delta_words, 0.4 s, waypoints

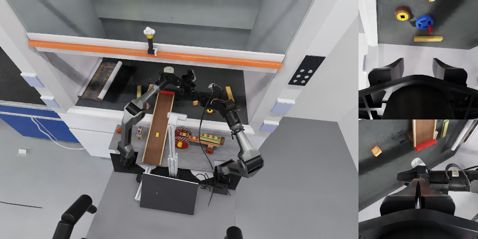R 117 800 689, -43 60 68, -81 -58 0, 0. L 103 887 858, 72 65 24, -24 -9 97, 52. Camera 1108, 1 82 58, 100 -1 0

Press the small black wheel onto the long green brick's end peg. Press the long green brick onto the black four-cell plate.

R right 18 down 48 near 17 tipnear 2 ccw 6 tipright 12 L right 3 away 5 ccw 1 tipright 1 open 1
